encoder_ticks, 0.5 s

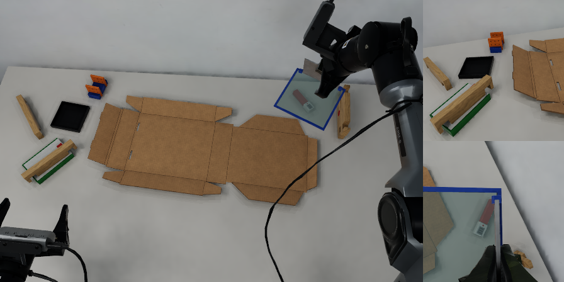R joints 5 112 -109 7 61 -63, 500 -232 229, 47 14 -87, 82 -43 37, 2. L joints 7 1 -1 -13 21 21, 181 305 178, 96 4 -29, 0 -99 -16, 99. Camera 14 -31 821, 45 3 -89, 6 -100 0
2108,3317,813,2122,2747,1336,2,2130,2060,2031,1896,2288,2292,99

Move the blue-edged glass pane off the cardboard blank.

2051,3364,740,2052,2763,1484,0,2130,2060,2031,1896,2288,2292,99
